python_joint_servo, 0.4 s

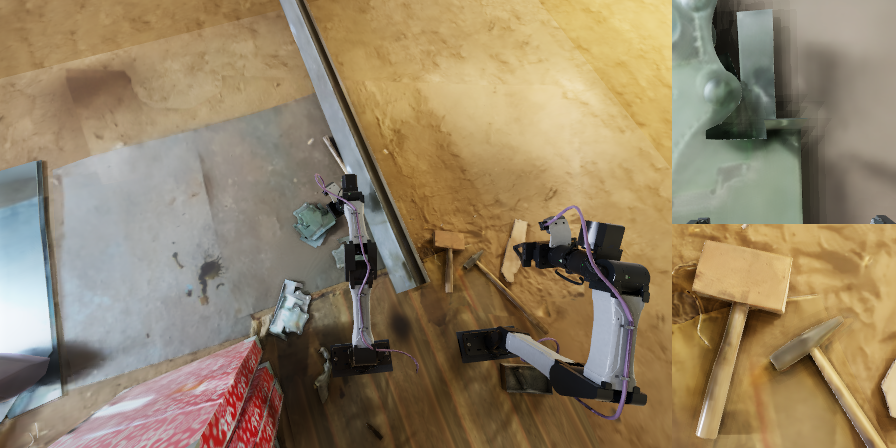R joints -14 75 90 -80 -6 -12, 271 -274 418, 45 0 -89, 0 -100 0, 90. L joints -2 156 130 -49 -20 -32, 572 268 90, 27 34 -90, 56 -82 -14, 41. Camera 147 304 1204, 30 -3 -95, -10 -100 0
right.servo_j([-0.236, 1.301, 1.578, -1.397, -0.105, -0.204])
right.gripper.move(0.090)
left.servo_j([-0.034, 2.722, 2.274, -0.847, -0.356, -0.553])
left.gripper.move(0.041)

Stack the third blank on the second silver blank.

left.servo_j([-0.019, 2.839, 2.345, -0.774, -0.395, -0.540])
